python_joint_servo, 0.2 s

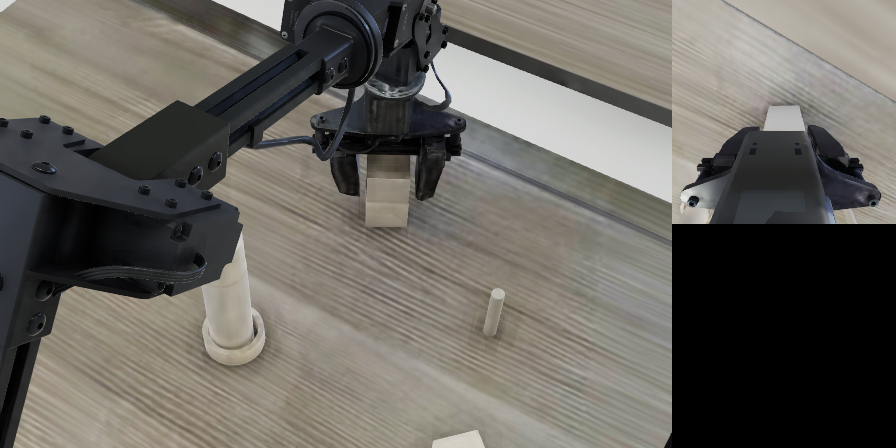R joints 2 39 -22 2 73 -30, 438 18 46, 0 0 -100, 51 -86 0, 39. Camera 30 -197 592, 51 32 -80, 54 -84 0
arm.servo_j([0.031, 0.681, -0.392, 0.034, 1.267, -0.520])
arm.gripper.move(0.039)

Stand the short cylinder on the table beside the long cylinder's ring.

arm.servo_j([0.029, 0.650, -0.428, 0.030, 1.322, -0.519])
arm.gripper.move(0.048)
